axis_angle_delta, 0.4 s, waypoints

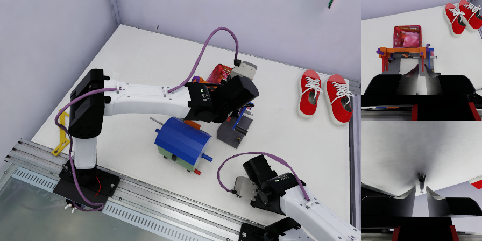R 134 -310 16, 29 -25 -92, 96 4 29, 31. L 337 -75 183, 86 -19 -48, -21 -98 1, 16. Camera -153 -67 800, 50 17 -85, 33 -94 1

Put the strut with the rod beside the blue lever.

right position: 0.3 -0.1 -0.1; rotation: -0.70 -0.70 -0.09 0.6; gripper: 2.0
left position: 0.0 0.0 0.0; rotation: -0.36 0.54 -0.76 0.1; gripper: 1.5
